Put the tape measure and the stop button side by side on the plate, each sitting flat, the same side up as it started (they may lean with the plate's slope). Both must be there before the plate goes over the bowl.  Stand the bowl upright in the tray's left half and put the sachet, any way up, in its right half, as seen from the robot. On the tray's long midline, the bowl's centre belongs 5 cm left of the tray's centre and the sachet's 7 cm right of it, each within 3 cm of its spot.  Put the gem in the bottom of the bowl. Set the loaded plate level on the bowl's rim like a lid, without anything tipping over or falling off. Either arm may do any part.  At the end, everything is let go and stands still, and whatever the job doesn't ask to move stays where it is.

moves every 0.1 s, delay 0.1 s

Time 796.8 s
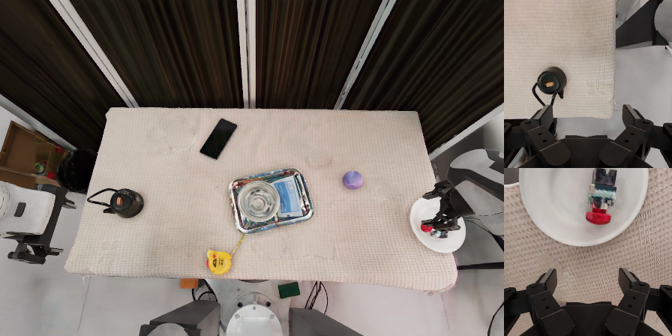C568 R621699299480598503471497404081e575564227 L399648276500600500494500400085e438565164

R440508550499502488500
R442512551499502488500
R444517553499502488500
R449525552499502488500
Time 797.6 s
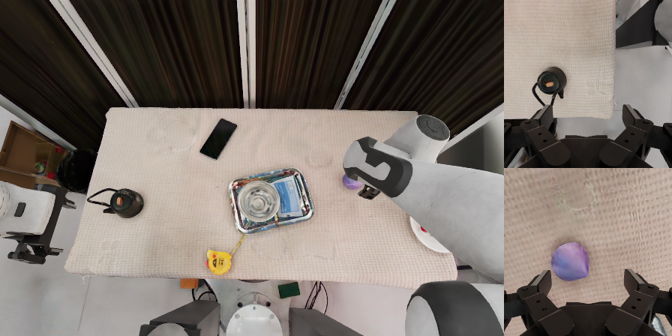C568 R584706322496600499475498403085e561568236 L399648276500600500494500400085e438565164

R506515521501503495500
R508508518502504496500
R507505516502503497500
R507504515502503497500
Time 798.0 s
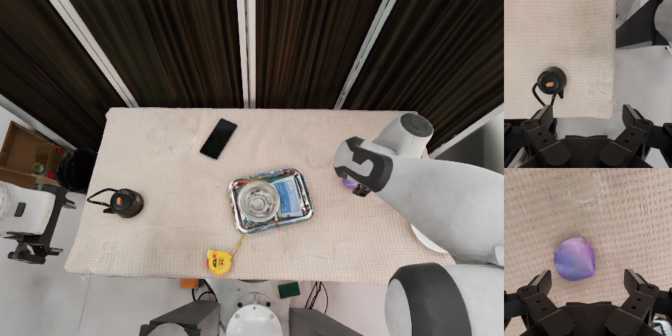C568 R584709324497600498475497403085e559571240 L399648276500600500494500400085e438565164

R507504514502503497500
R507505514502503497500
R507505514502503497500
R507505514502503497500
R507505514502503497500
R507505514502503497500
R506505512502503497500
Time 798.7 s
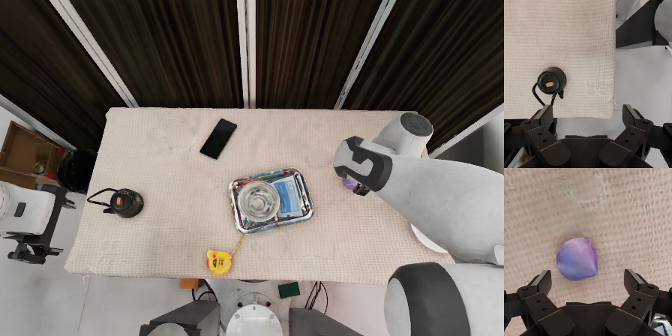C568 R585709325498600499474499404085e559571240 L399648276500600500494500400085e438565164

R505504508
R503503505
R501501502
hold
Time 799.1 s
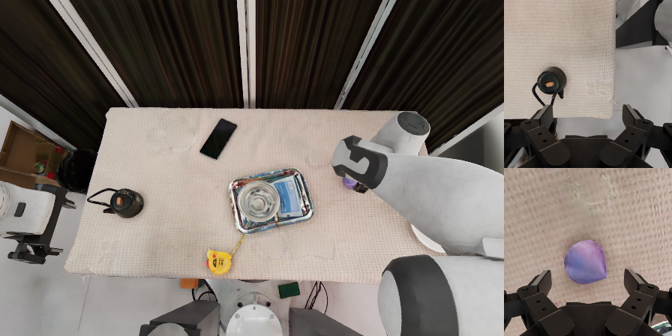C568 R586710327500600500472500404085e558573242 L399648276500600500494500400085e438565164

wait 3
R504509504502501500500
R508519506503501499500
R507527505
R503532503
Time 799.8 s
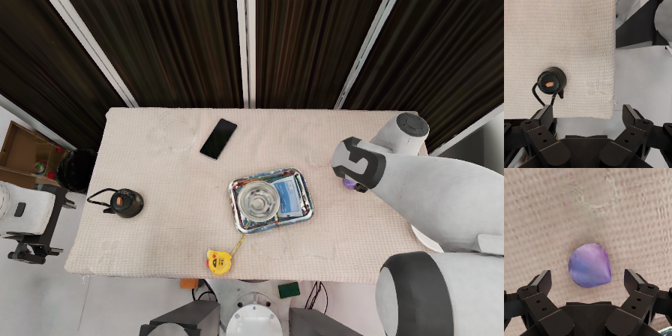C568 R588713328503600502472502404085e558574244 L399648276500600500494500400085e438565164

R499530502
R497526503
R497517504501500503500
R497509505501499503500
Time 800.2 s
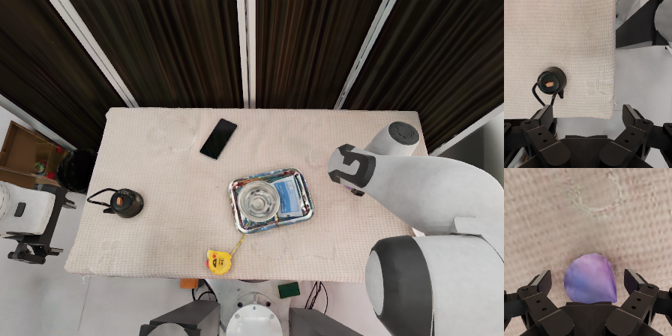C568 R588721327504600501470502405085e558578248 L399648276500600500494500400085e438565164

R495504502500498504500
R493501498499497504500
R493500497499498504460
R494500497499498504460
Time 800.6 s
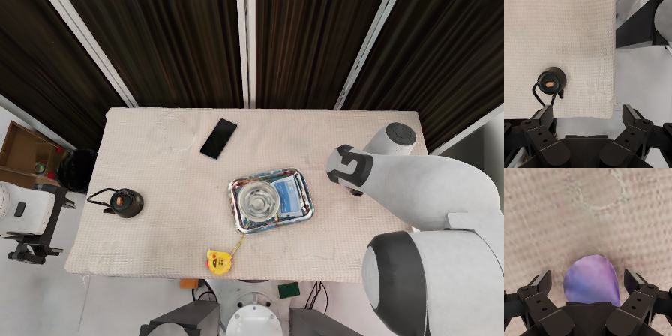C568 R588722328504600501471502404081e558579249 L399648276500600500494500400085e438565164

R494500497499498504460
R494500497499498504460
R494500497499498504460
R494500496499498504460
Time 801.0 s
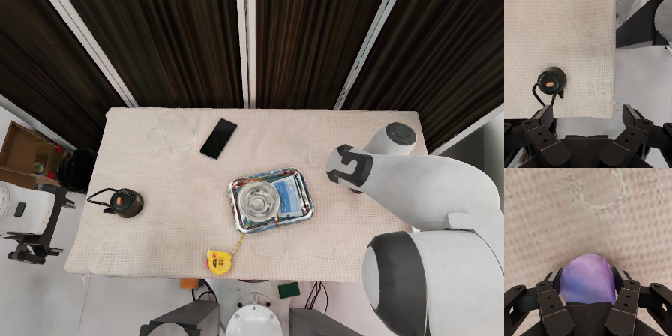C568 R588722328504600501471502404059e558579249 L399648276500600500494500400085e438565164

R494500496499499504460
R495500497499500504460
R495500497499500503490
R496499498499500503460
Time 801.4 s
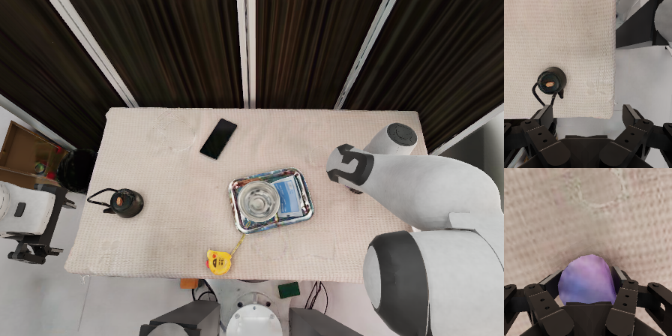C568 R587722327502600500472501404055e558579249 L399648276500600500494500400085e438565164

R497498498499500502460
R498498499499500502460
R498498499
R498498499
R498498499
R498498499
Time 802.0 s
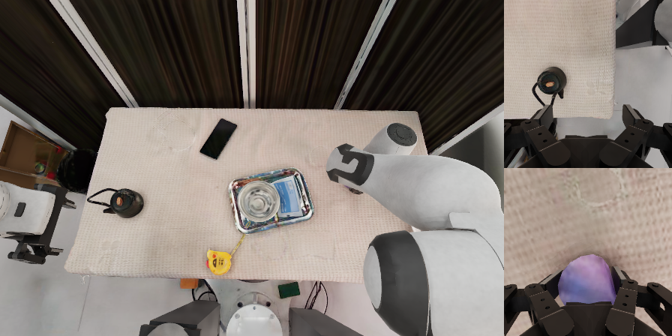C568 R587722327502600500472500404055e558579249 L399648276500600500494500400085e438565164

R498498500
R499498500
R499498500
hold
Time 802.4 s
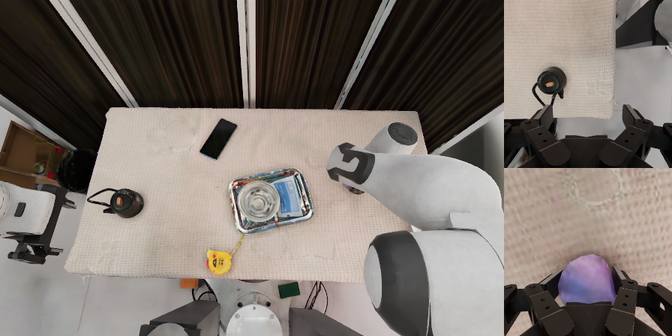C568 R587722327501600499472499404055e558579249 L399648276500600500494500400085e438565164

hold
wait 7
R498487499
R496476499500499500490
R481460495
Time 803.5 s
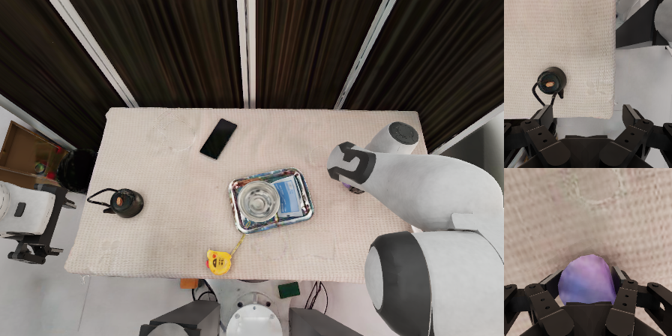C568 R586721327499600500472499404055e558577247 L399648276500600500494500400085e438565164

R467449490
R447451482
R432457475
R423470469
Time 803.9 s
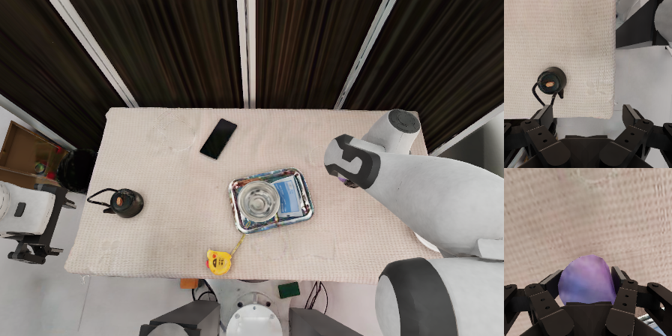C568 R573706328497600500474500403055e556571239 L399648276500600500494500400085e438565164

R422480467499502497490
R424488467499502497490
R426493469500502497490
R426497470500502497490
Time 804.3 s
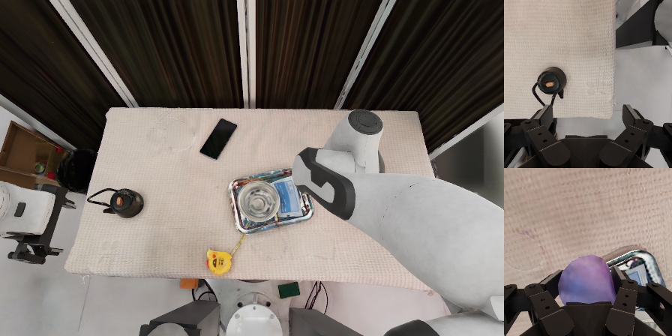C568 R547701321497600500474499403055e552566230 L399648276500600500494500400085e438565164

R426499472500502497490
R425501474501502496490
R425504475501503496490
R429507478501503496490
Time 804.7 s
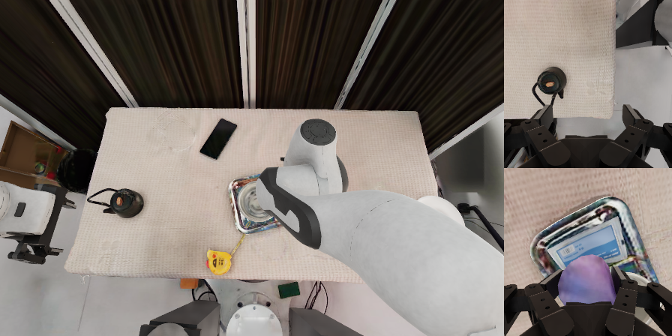C568 R522700313497600499474498403055e547565226 L399648276500600500494500400085e438565164

R433510481502502497490
R451511489502502496490
R467514496502502496490
R485514503502502496490
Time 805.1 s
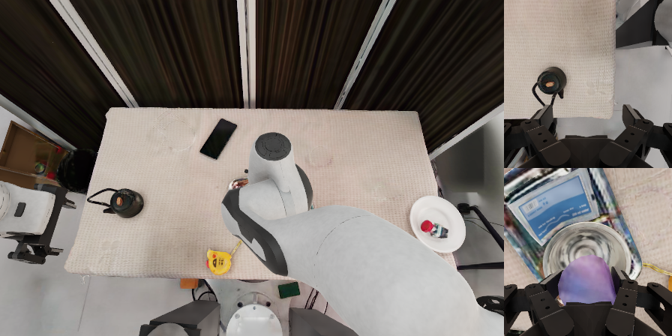C568 R503700306497600498474497403055e543565224 L399648276500600500494500400085e438565164

R496513507502502496490
R500511508503502496490
R501509507503502496490
R501508507503502496490
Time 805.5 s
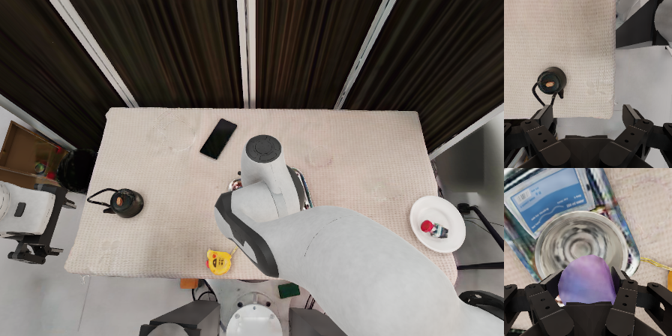C568 R502702306497600497474497404055e541566225 L399648276500600500494500400085e438565164

R501508507503502496490
R501508507503502497490
R501508507503502497490
R501508506503502497490
R501508506503502497490
R501508506503502497490
R501508506503502497490
R501508506503502497490
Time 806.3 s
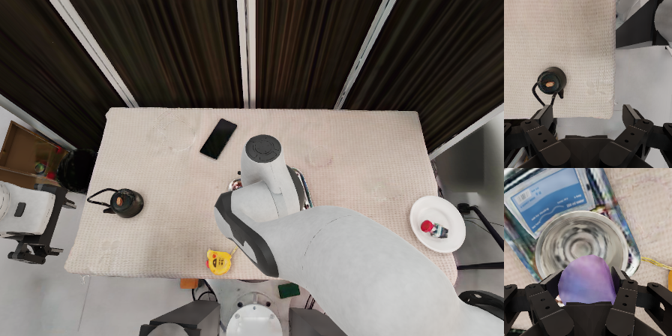C568 R502702306497600498473497404055e541566225 L399648276500600500494500400085e438565164

R501508506503501497490
R500507505502500497490
R499504503
R499501503
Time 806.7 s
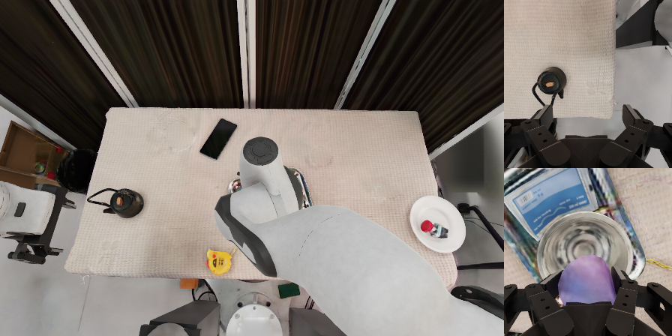C568 R502704307500600499472499404055e540566226 L399648276500600500494500400085e438565164

R500500503
R500500502
R501500502
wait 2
R505508501502501500490
R510515501503502501490
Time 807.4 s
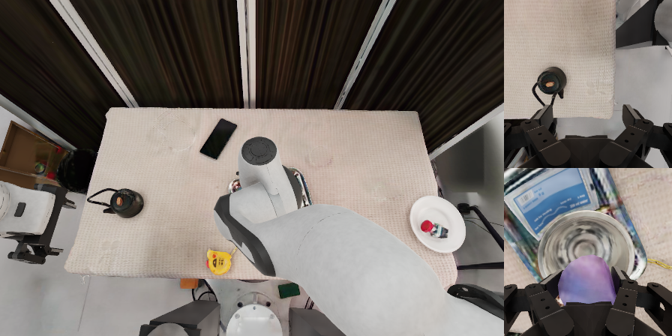C568 R502704308500600500472500404055e540567226 L399648276500600500494500400085e438565164

R512523499502502501490
R513527496
R509528495
R505527496
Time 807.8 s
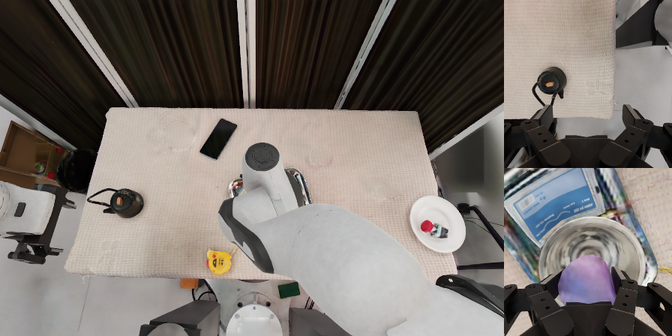C568 R505710309501600502471502404055e538569229 L399648276500600500494500400085e438565164

R502524496
R500521496
R499514497
R499508498
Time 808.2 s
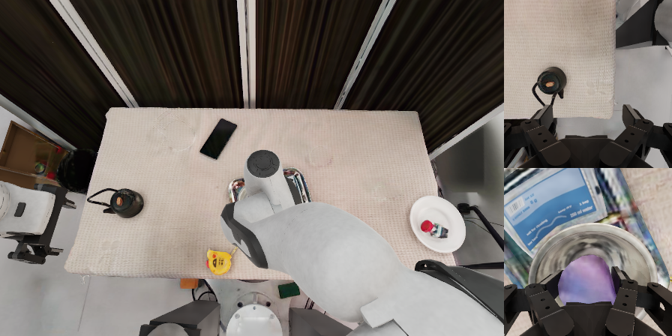C568 R506717308502600502470502405055e535572232 L399648276500600500494500400085e438565164

R499503499
R498500499500499503490
R498500499500499503514
R499500499500499502506
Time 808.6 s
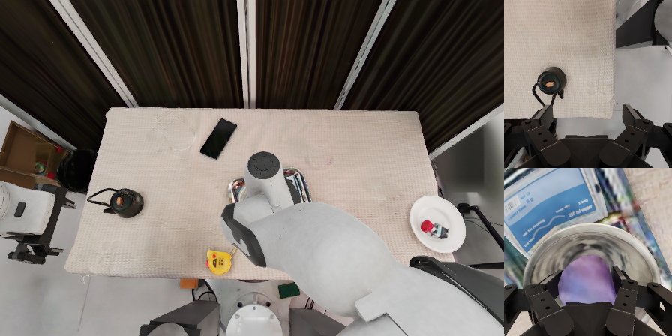C568 R506718308501600502470502405055e535572233 L399648276500600500494500400085e438565164

R499500498500499502506
R500500498
R500500498
R500500497
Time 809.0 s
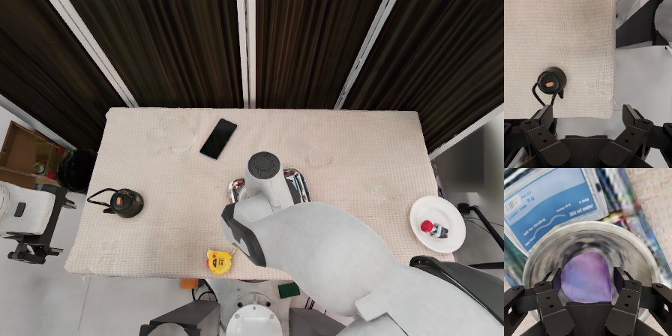C568 R506717308501600502470502405061e535572233 L399648276500600500494500400085e438565164

R500500497
R499500497
R499500497
R499500497
R500499496498498501500
R500499494497497501500
R500499494497498500500
R500499494497498500500
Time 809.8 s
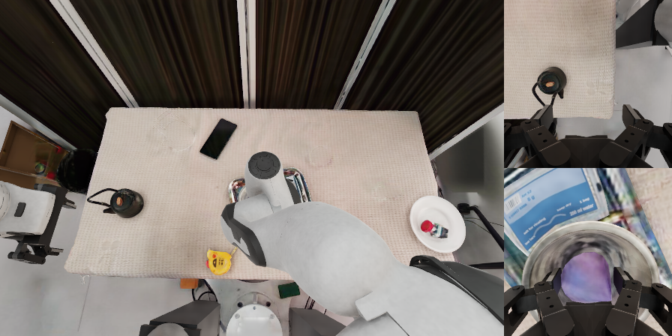C568 R506718308500600502471502404061e535572233 L399648276500600500494500400085e438565164

R500499494
R500498494
R501498495
R501498495
R501498495
R501498495
R501498495
R500498496
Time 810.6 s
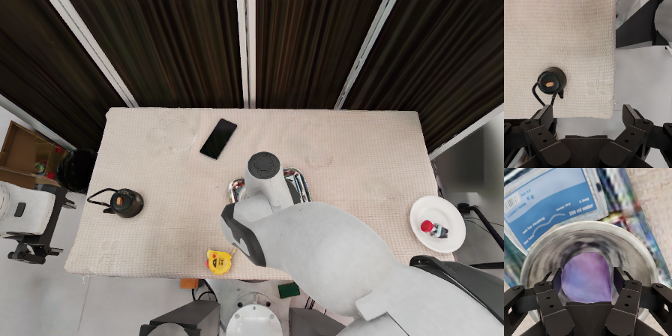C568 R506718307501600501472501404061e535572233 L399648276500600500494500400085e438565164

R500498497
R499497499
R499497499
R499497499
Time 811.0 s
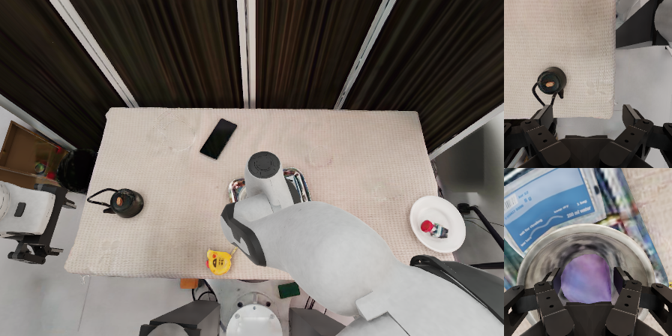C568 R506718307501600500473500404061e535572233 L399648276500600500494500400085e438565164

R499497499
R499497499
R499497499
R499497499
R499497500
R499498500
hold
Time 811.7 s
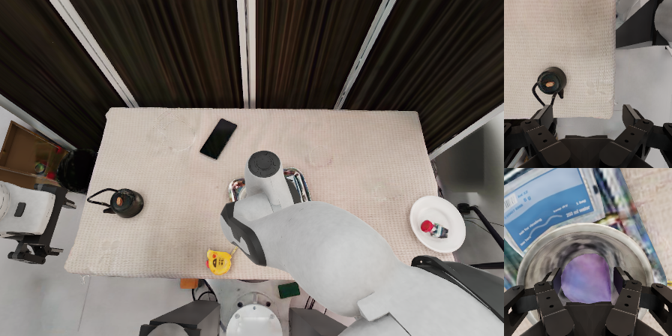C568 R506717307500600500473500404061e535572233 L399648276500600500494500400085e438565164

hold
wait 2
R501488497
R502477495498499499500
R501459491
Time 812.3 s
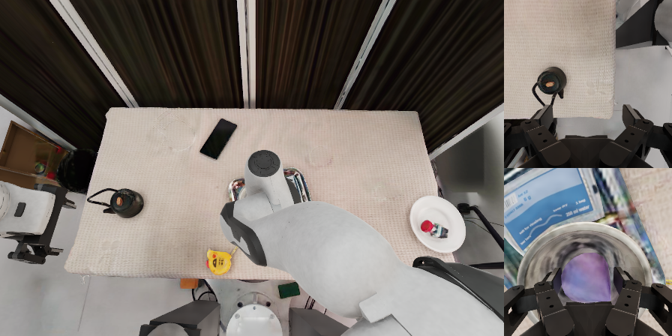C568 R505716306500600499473499404061e537571231 L399648276500600500494500400085e438565164

R501445489
R488449470501497498500
R475458450502496498500
R462479430502495498524
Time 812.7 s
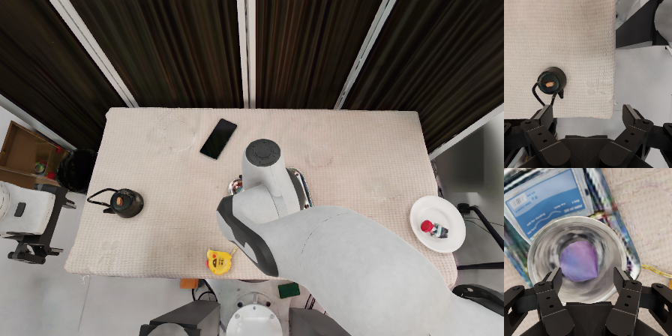C568 R501701302499600497476497403061e541565223 L399648276500600500494500400085e438565164

R455496418502495498524
R455511417503495498520
R456520422504496498512
R460529432505497499500
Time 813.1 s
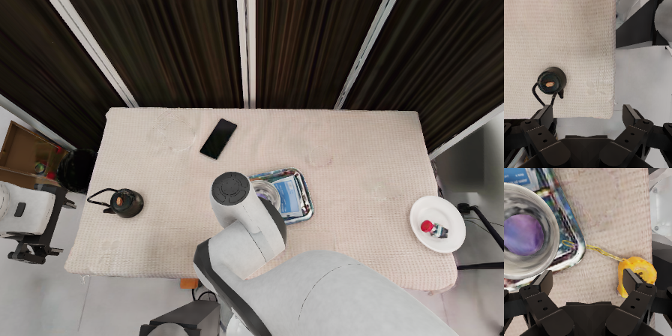C568 R485701278500600495483495402085e542562214 L399648276500600500494500400085e438565164

R463536440505497500500
R474537458505498500500
R483537474505499500500
R492528490504500500500
